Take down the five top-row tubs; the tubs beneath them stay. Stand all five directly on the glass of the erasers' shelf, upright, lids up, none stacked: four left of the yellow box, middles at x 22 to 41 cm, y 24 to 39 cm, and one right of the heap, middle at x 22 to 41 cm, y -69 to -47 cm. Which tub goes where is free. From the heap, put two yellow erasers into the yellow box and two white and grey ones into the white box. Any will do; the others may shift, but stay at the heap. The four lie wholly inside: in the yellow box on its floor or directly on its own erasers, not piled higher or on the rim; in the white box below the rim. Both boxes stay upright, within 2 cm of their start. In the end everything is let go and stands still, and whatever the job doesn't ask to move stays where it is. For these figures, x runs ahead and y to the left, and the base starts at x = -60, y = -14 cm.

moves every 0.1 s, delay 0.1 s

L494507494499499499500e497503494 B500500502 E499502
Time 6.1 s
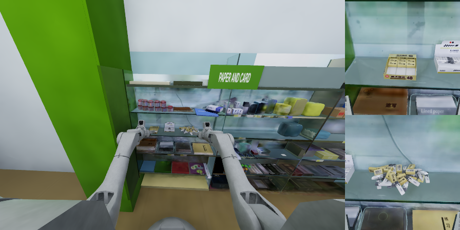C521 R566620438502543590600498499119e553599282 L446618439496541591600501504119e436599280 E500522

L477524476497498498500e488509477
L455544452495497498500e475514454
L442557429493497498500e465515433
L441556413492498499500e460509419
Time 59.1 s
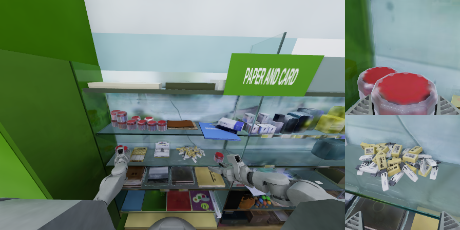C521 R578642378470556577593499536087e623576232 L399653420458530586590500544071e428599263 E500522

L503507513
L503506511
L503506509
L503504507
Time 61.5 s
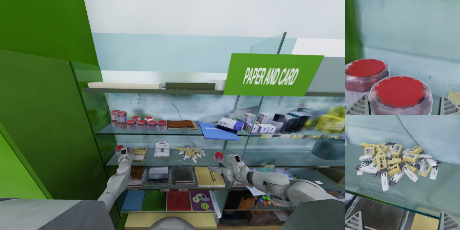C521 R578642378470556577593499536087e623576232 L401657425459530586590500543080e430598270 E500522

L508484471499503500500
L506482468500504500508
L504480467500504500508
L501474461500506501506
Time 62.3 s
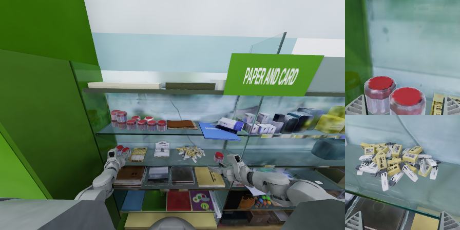C521 R578642378470556577593499536087e623576232 L405635399471527592595500530087e420596235 E500522

L504451475500507500500
L505445486500505501500
L506443493501504501500
L505441498501503500500
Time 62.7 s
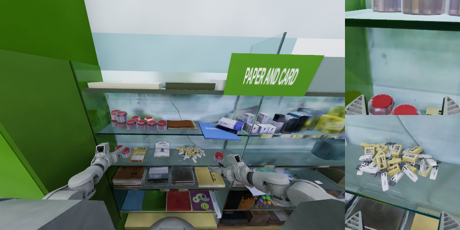C521 R578642378470556577593499536087e623576232 L406615390478526594597500523087e413590224 E500522

L504440499501503500500
L505438504501504501500
L506439509501504501500
L507440520501504501500e492504544
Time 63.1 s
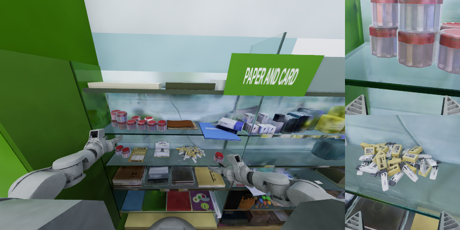C521 R578642378470556577593499536087e623576232 L407593390482527595598499519087e409588228 E500522

L507442528501505501500e490501557
L506444533501505500500
L504448535501504500500
L501465522e487486535
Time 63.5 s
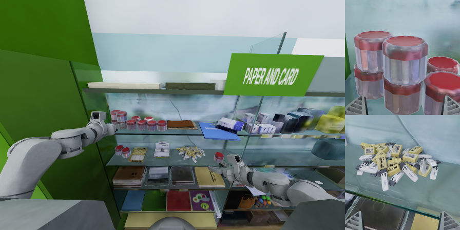C521 R578642378470556577593499536087e623576232 L410572402489528595599499512087e405587247 E500522

L500482509e490489511
L499495502
hold
L502499500
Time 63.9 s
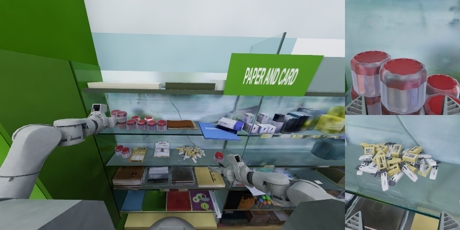C521 R576642379471556578593499536087e620576233 L408568406489527596599500511087e400585255 E500522

L502498500
hold
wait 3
L500500507499497500500
L499501515498493500500
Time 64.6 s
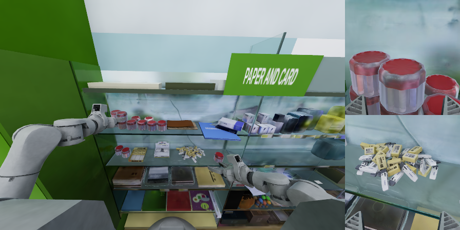C521 R576642379471556578593499536087e620576233 L408568406489527596599500512087e400585257 E500522

L498501523498490500500
L498499527498488499500e509496541
L496498525499491499500e501490531
L492495521501495500500
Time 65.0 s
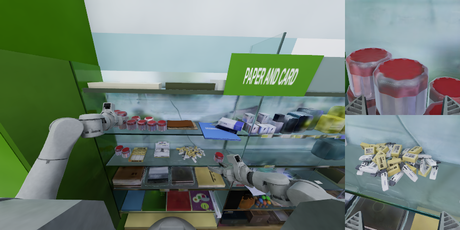C521 R576642379471556578593499536087e620576233 L408571415477531592597500524087e404586270 E500522

L492497518
L494499515
L496499509
L498499504500499500495
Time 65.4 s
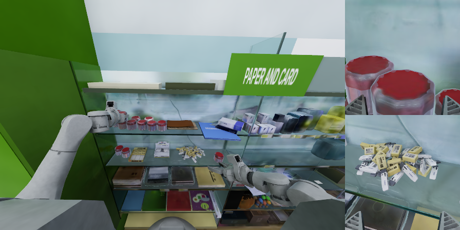C521 R576642379471556578593499536087e620576233 L406570422474530592596500527087e403583275 E500522

L499499501500500500495
L498500500500500500492e497497500
L498501500499500500492
L498501500499499500492
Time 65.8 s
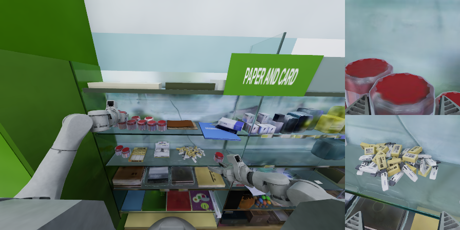C521 R576642379471556578593499536087e620576233 L406570422474530592596500527075e403582275 E500522

L500500500500500500492
L501500500500500500492
L500500500500500500492
L500500500500500500495
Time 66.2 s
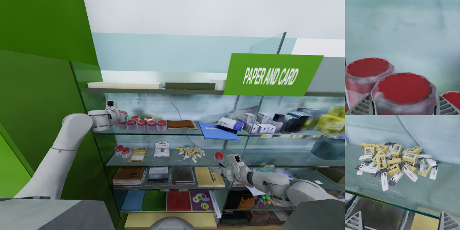C521 R576642379471556578593499536087e620576233 L405570422473530592596500528070e403582275 E500522

L501500500500500500495
L501496500500500500506
L501491500
L500485500
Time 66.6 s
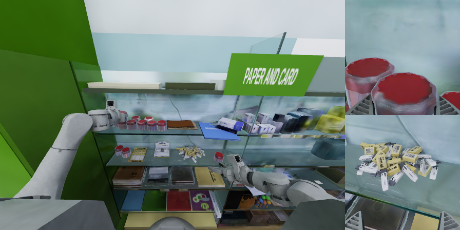C521 R576642379471556578593499536087e620576233 L406569422474530592596500528070e402582276 E500522

L498481500e496492508
L499487500e496493504
L496493500
L499498501
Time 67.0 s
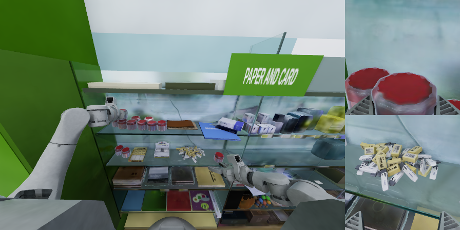C521 R576642379471556578593499536087e620576233 L406565422474530592596500528070e402580278 E500522

L499498501
L499498500
L499498500
hold
L501499490501501500500
L503500480502502501500
L507503471503504501500
L509505466503505501500
